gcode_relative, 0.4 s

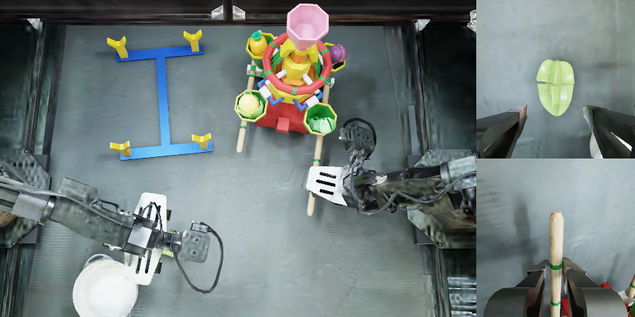R 22 -178 40, 25 33 -91, 15 92 37, 11. L -92 127 69, -1 -10 -99, -99 15 0, 60. Camera -151 -21 908, 26 0 -97, 0 -100 0

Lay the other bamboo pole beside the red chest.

T1 G91 G1 X6.7 Y-1.6 Z-0.3 A0.0 B-0.1 C0.1 S0.0
T2 G91 G1 X0.0 Y0.0 Z0.0 A0.0 B0.0 C0.0 S61.1
